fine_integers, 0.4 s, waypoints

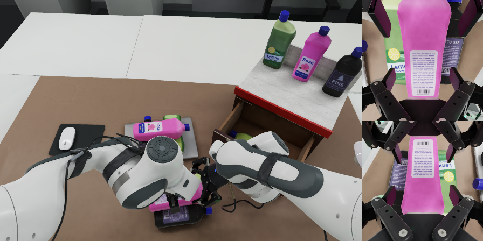R 313 -3 121, -14 66 -74, 95 29 8, 88. L 297 58 113, 9 -1 -100, -95 -29 -8, 88. Camera -4 -7 924, 60 6 -80, 8 -100 -1
31260,-307,12063,-14686,-20379,-6605,8780,29738,5779,11329,-24853,18421,-1184,8780

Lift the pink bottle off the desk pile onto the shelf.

31962,279,10048,-14711,-20349,-6738,8780,29814,5487,9212,-24792,18551,-1310,8780
